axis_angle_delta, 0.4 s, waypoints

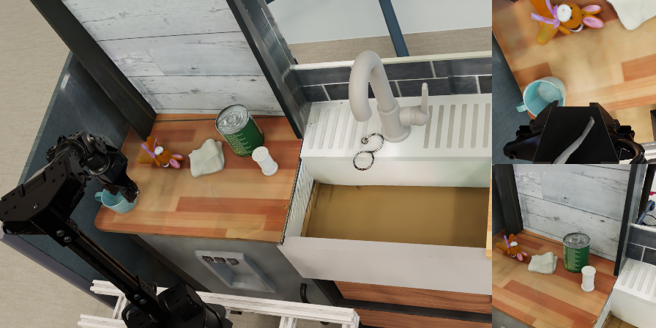R 204 221 73, 2 13 -99, -18 -98 -13, 35. Camera -145 -514 875, 41 49 -77, 32 -87 -38

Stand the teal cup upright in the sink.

position: -0.2 1.0 -0.6; rotation: 0.59 -0.10 0.80 1.1; gripper: 3.4
